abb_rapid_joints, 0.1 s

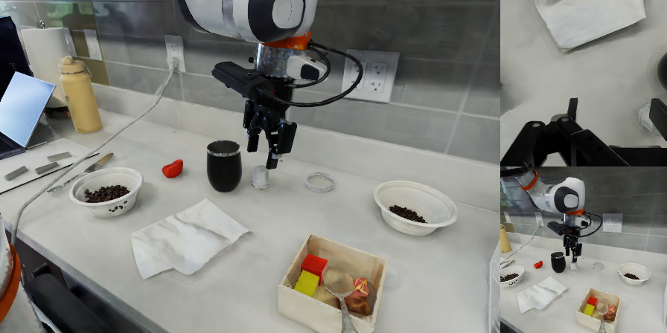R joints 0 4 1 -134 8 132 20, 485 30 142, -9 10 -99, 42 91 5, 73. Camera 21 -275 427, 71 51 -48, 58 -81 0
MoveAbsJ [0.3,3.7,0.9,-133.8,8.1,131.9,19.7], vmax, fine, tool0;
g_MoveTo 72.5;

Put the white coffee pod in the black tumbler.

MoveAbsJ [3.9,18.8,1.5,-118.9,5.9,133.0,33.1], vmax, fine, tool0;
g_MoveTo 70.3;
